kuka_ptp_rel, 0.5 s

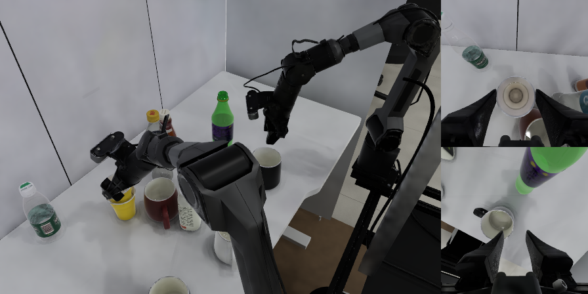R joints 34 86 -53 -7 51 0, 256 -165 141, 19 2 -98, 59 -81 10, 42. L joints -23 112 -76 42 27 -61, 482 182 124, 63 7 -78, 11 -99 -1, 73. Camera -41 519 754, 41 -62 -67, -83 -56 0

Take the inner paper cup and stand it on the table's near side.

R: GRIP(41.9)
L: PTP_REL {A1 0.06, A2 -2.61, A3 -3.37, A4 -6.26, A5 4.60, A6 7.28}
L: GRIP(70.6)
